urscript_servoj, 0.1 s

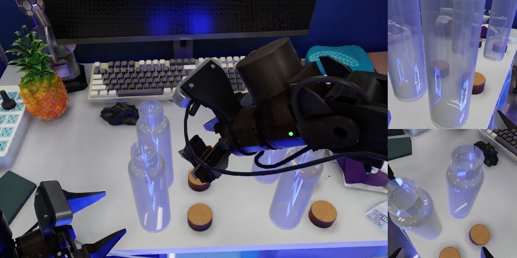R joints 43 88 77 -30 -3 -4, 318 10 238, 50 56 -66, 75 -66 1, 63. L joints 6 109 16 79 68 13, 294 171 88, 45 -89 -9, -89 -45 3, 86. Camera -25 56 625, 69 -8 -72, -11 -99 0
servoj([0.7490, 1.5421, 1.3438, -0.5156, -0.0595, -0.0730]) # right
rq_move(73) # right
servoj([0.1037, 1.9060, 0.2776, 1.3759, 1.1897, 0.2285]) # left
rq_move(4) # left

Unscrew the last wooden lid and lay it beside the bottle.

servoj([0.7458, 1.5398, 1.3802, -0.5514, -0.0866, -0.0886]) # right
rq_move(69) # right
servoj([0.1015, 1.9194, 0.2770, 1.4217, 1.2069, 0.2155]) # left
rq_move(0) # left
